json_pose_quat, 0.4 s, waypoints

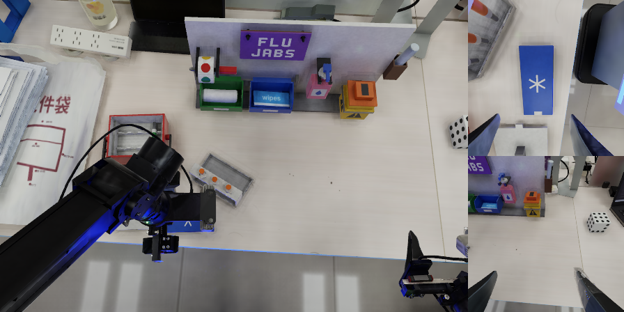R 233 -295 208, 87 7 -50, 9 -100 1, 83. L 264 128 69, 1 -17 -98, -100 -8 0, 72. Camera 162 13 759, 31 1 -95, 5 -100 1
{"right": {"position": [0.233, -0.295, 0.208], "rotation": [0.019, -0.864, -0.039, -0.502], "gripper": 0.083}, "left": {"position": [0.264, 0.128, 0.069], "rotation": [0.061, 0.733, -0.675, 0.064], "gripper": 0.072}}

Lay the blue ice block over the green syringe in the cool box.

{"right": {"gripper": 0.084}, "left": {"position": [0.266, 0.120, 0.014], "rotation": [0.060, 0.733, -0.675, 0.063]}}
